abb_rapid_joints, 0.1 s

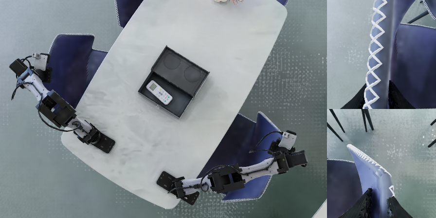R joints -44 122 97 -40 -31 -50, 420 -519 89, 62 11 -78, 20 -98 2, 17. L joints 77 103 69 -42 27 52, 157 576 65, 50 10 -86, 34 -94 8, 22. Camera 22 -139 1835, 14 8 -99, 51 -86 0
T_ROB_R: MoveAbsJ [-44.4,122.0,97.3,-40.0,-31.1,-49.9], vmax, fine, tool0;
T_ROB_R: g_MoveTo 16.6;
T_ROB_L: MoveAbsJ [77.3,103.3,69.4,-41.7,27.1,52.1], vmax, fine, tool0;
T_ROB_L: g_MoveTo 22.2;

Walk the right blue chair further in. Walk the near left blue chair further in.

T_ROB_R: MoveAbsJ [-40.7,121.7,97.8,-47.3,-36.3,-49.7], vmax, fine, tool0;
T_ROB_R: g_MoveTo 0.0;
T_ROB_L: MoveAbsJ [78.5,106.1,71.0,-39.8,30.0,49.3], vmax, fine, tool0;
T_ROB_L: g_MoveTo 0.0;
